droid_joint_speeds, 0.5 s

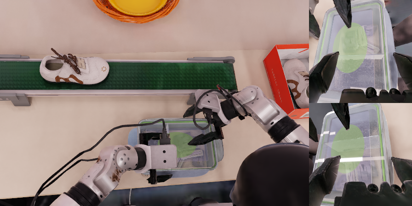R joints -53 -32 45 24 23 24 69, 270 -2 74, -19 74 -65, 96 1 -27, 81. L joints -7 60 -26 -29 -9 14 -44, 194 60 79, 19 -74 -64, -97 -4 -24, 81. Camera -3 195 852, 40 -13 -91, -4 -99 12

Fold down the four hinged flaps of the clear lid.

[0.04, -0.03, 0.00, -0.10, 0.01, 0.04, -0.03, 0.00, -0.04, -0.02, -0.01, 0.05, 0.00, -0.01, -0.03, 0.00]
